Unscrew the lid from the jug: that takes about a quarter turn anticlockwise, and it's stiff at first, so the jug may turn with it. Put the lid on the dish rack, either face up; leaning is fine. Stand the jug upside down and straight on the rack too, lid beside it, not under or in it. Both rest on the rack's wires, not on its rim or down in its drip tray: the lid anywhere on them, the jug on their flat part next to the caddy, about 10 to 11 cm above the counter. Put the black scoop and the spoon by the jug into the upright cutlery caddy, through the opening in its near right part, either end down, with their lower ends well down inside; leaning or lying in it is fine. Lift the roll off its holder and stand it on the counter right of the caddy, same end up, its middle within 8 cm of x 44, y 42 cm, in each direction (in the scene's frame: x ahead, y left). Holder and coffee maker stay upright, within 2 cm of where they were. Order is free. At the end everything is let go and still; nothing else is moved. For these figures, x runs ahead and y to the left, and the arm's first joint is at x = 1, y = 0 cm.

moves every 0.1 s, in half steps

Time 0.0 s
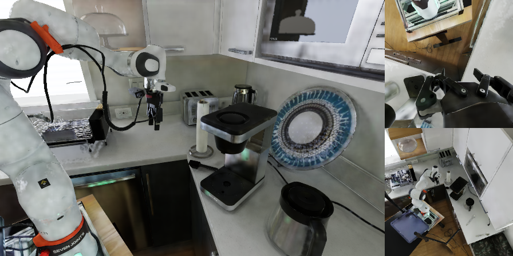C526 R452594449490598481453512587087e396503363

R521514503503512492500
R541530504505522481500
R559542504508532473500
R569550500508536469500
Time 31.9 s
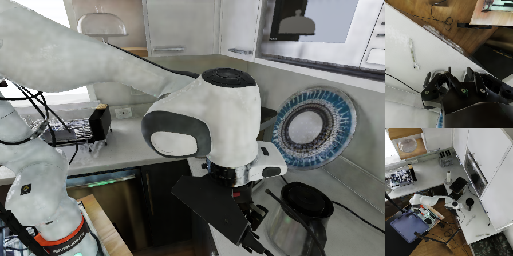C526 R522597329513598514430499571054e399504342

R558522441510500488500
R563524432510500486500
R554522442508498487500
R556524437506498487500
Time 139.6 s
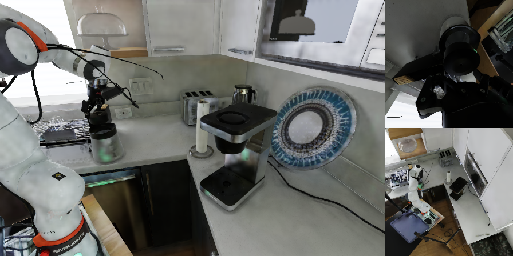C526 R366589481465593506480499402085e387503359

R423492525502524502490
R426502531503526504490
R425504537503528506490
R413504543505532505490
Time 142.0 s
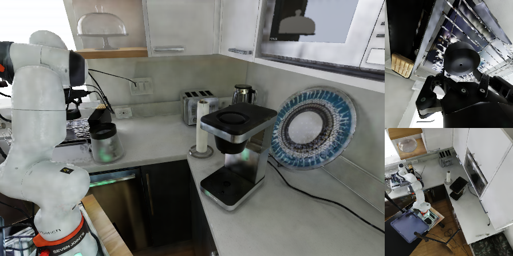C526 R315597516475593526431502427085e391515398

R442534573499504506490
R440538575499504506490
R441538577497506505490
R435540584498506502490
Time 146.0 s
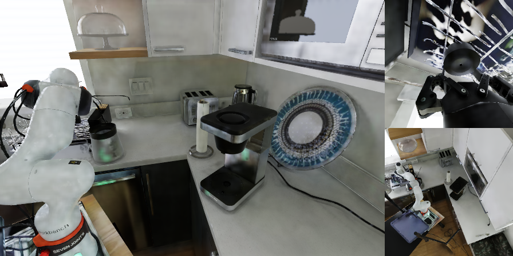C526 R296620545476593528425500434087e375548425

R496502503
R498502502
R498504502
hold
R498504500
R498504500
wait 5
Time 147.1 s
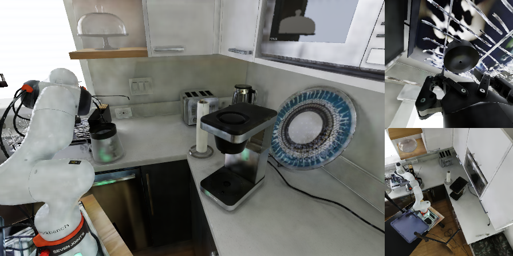C526 R296620545476593528425500434088e374548425

hold
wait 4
R500476500
R498452502
R512428486498498500500
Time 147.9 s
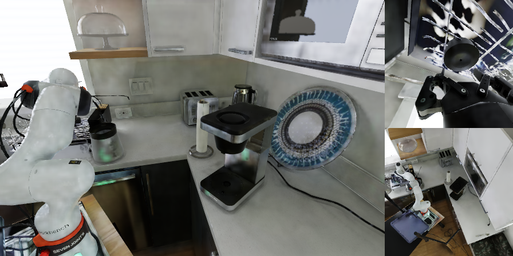C526 R295617546475592530425501434088e374548425

R527414464496494501500
R545422437494490499500
R560436412492486499500
R572452395492482497500
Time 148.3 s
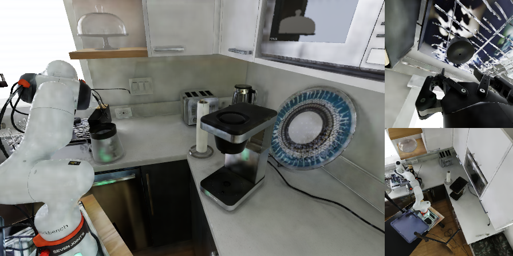C526 R299606544474592530426502433088e378540421

R563468404492484497500
R561472402494484499500
R560474398494484501500
R563470394496482501500
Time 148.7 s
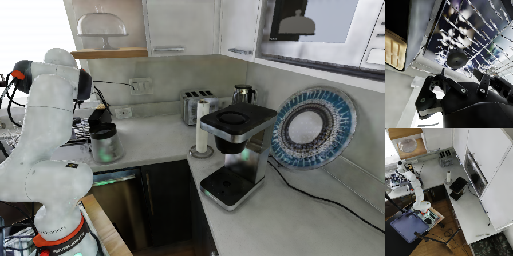C526 R307602534473592527430501429088e385529414

R555474407496486501500
R559472405498486498500
R558470401498484498500
R562468396498482500500
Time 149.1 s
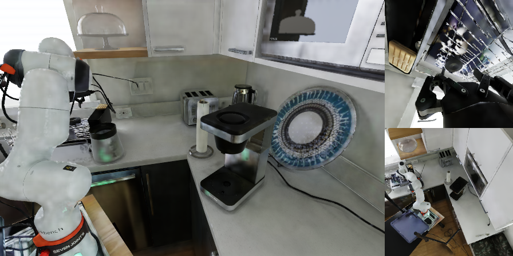C526 R313598526472593526433500426088e389521406

R553474409498486500500
R558474411500486500500
R559474408500484500500
R565472404500482500500
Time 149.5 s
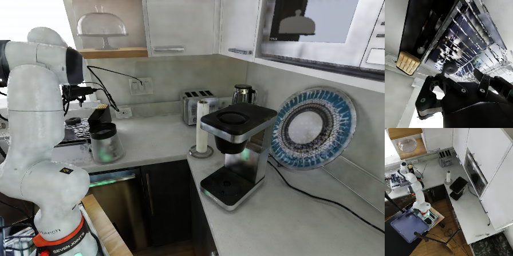C526 R322593516469592523438499421088e392513394

R556476415500484500500
R565480418500478500500
R571482419498472502500
R583484419499466506500
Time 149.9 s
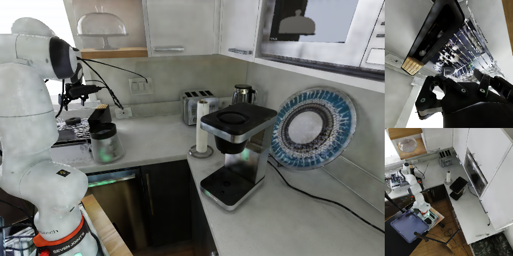C526 R331589509466592521446499416088e392508384

R563488434499474504500
R568490442501468506500
R571494445501460510500
R562496451499462510500
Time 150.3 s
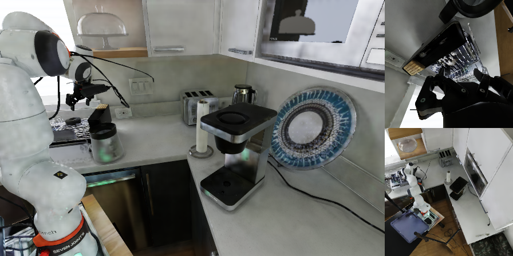C526 R340587504462591517457499410088e392506378

R571494457500460514500
R573492457500456516500
R555492462500462516500
R558486465503458518500
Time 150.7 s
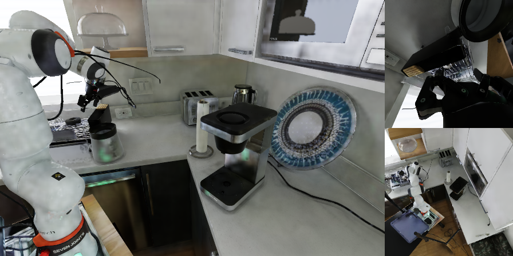C526 R353588501455589510473497404088e394506377

R560482467503454520500
R543480474503460520500
R549480479503458522500
R554482482502454526500
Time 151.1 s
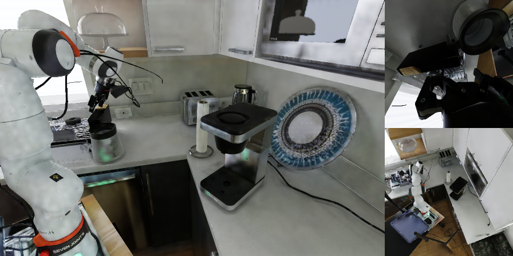C526 R366588496450586501493497400088e397506378

R540484486501460524500
R546494497501460532494
R549504505500456538494
R545520520497456547487
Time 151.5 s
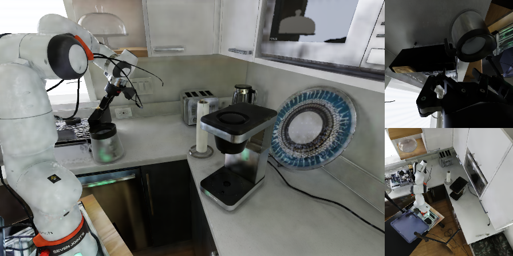C526 R375589495442581491511497401081e404509385

R543532534494460555491
R532546550493468562482
R521552562491474564489
R506532552494480553491
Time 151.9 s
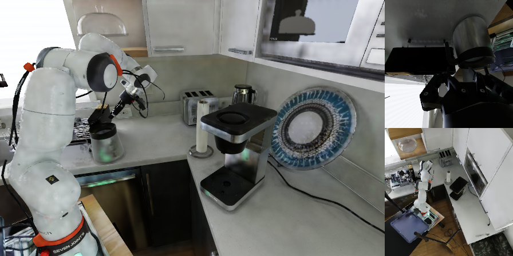C526 R383599499428566478525495403061e416520400

R500528555494482555489
R500526555494484557489
R498508545497486549491
R494522541496488553493
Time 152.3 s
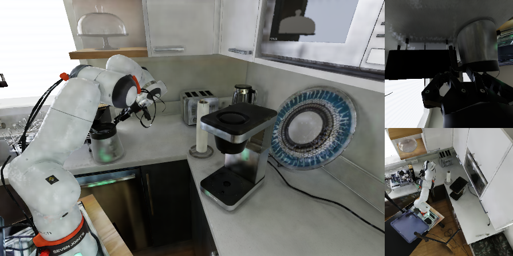C526 R385608505419550471531494405050e425537413

R487532536494490557493
R480538527493492560490
R477540520494494557500
R478530515495496551500
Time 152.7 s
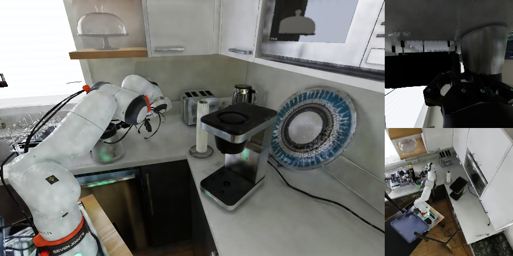C526 R383619507411530466534493406040e430553422

R484510512500498542500
R483494511503498534500
R483482509506498527500
R483476507507498523500
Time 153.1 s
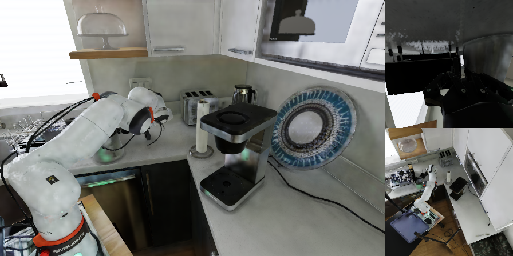C526 R380626507408519465534493406040e432563425

R484474504509498521500
R484476504507498521500
R486476502507500521500
R486478502507500521500
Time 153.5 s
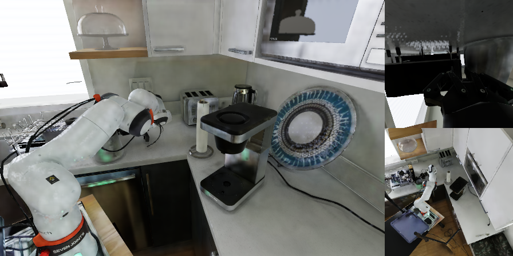C526 R379628506408517464535494407040e432565425

R488478502507500521500
R490474503507500519500
R490470503507500517500
R490472503507500517500
R490472503507500517500
R492472503507500517500
R492472503507500517500
R492472503507500517500
R492472503507500517500
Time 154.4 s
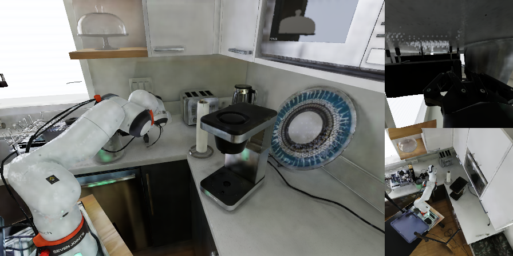C526 R378628506408515464535495407040e432566425

R492472503507500517500
R494474503506500513500
R499480504505500509500
R503486504505500505500
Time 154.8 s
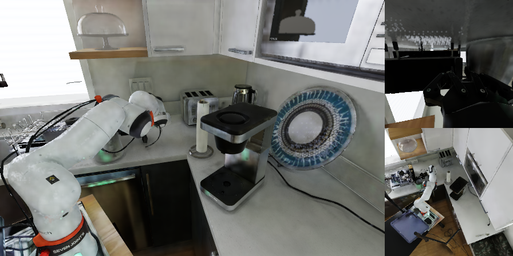C526 R377626507407511465535498406040e432567426

R505488503
R504490501
R504490501
R504490501
R504490501
R504490501
R504490501
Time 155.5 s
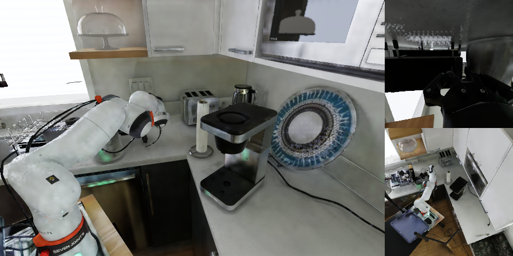C526 R377626507407511465535500407040e432567426

R504490501
R504494501
R504496499
hold
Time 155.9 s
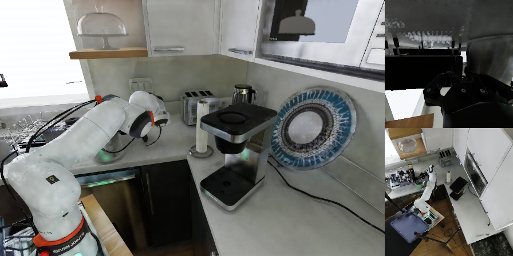C526 R377625507407510465535500407040e432567426

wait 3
R487502494
R472502488
R474504488
R468506487
R468508487
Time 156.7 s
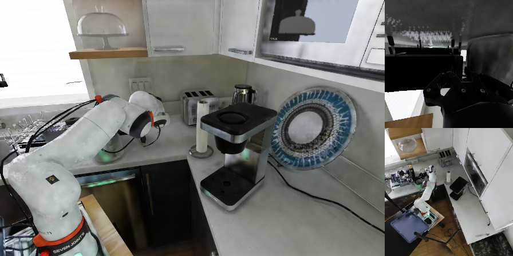C526 R374624506407508464537501407040e432567426

R468508488499504494500
R474506490499504492500
R476506489501502492500
R476506487501502492500
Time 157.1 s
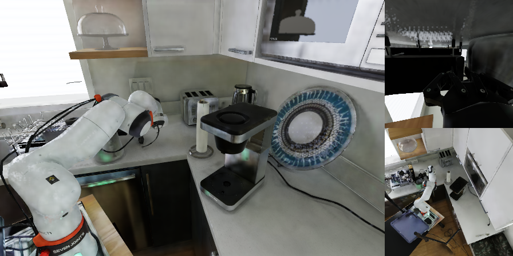C526 R372624505407507464537501407040e431565426

R474508488501502492500
R472508488501504492500
R472508488501504492500
R478508489501504492500
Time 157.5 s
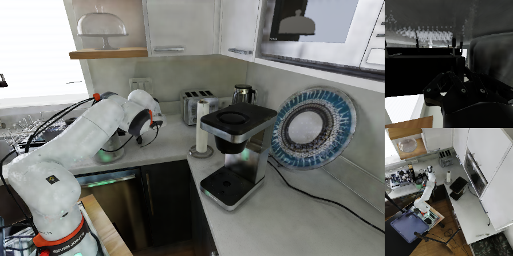C526 R369624504407506464536500407040e431564425

R482508490503502492500
R487508494503502492500
R489508496503502492500
R489510496501502492500
R489510496501502492500
R489510496501502492500
R489510496501502492500
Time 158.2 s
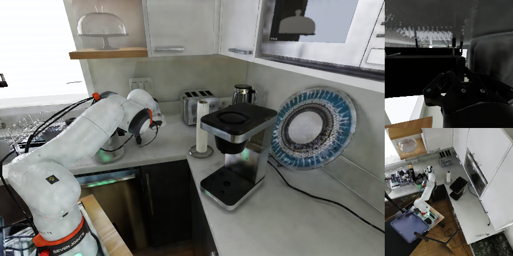C526 R368624504407506464536501407040e431563425

R489510496501502492500
R491508495501502492500
R495506495501502494500
R499504494
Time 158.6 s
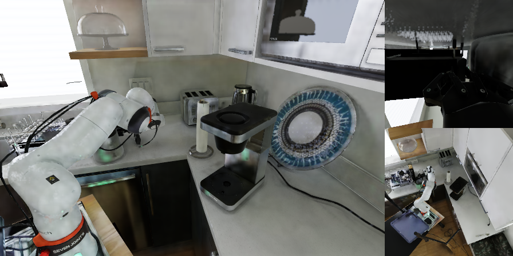C526 R367625503407509464536500407040e430561425

R501502496
hold
hold
hold
hold
